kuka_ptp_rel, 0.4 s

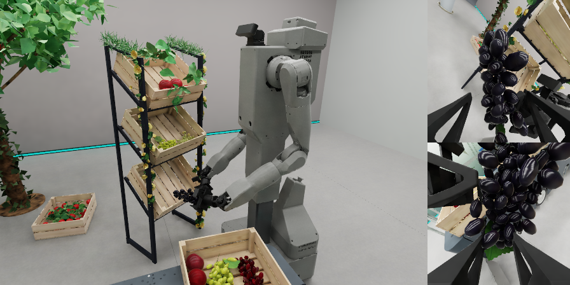R joints 13 -8 12 71 -11 0 48, 389 -26 626, 44 84 -31, 70 -54 -47, 44. L joints -12 1 -4 -74 14 13 51, 441 25 675, 52 -82 -24, -55 -53 65, 90. Camera 750 1244 1466, -31 -89 -34, -95 33 0

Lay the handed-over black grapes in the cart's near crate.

R: PTP_REL {A1 0.18, A2 0.01, A3 0.09, A4 0.26, A5 0.16, A6 0.11, A7 -0.43}
R: GRIP(19.9)
L: PTP_REL {A1 2.08, A2 0.11, A3 -3.03, A4 2.84, A5 2.29, A6 -1.92, A7 -2.62}
L: GRIP(48.4)
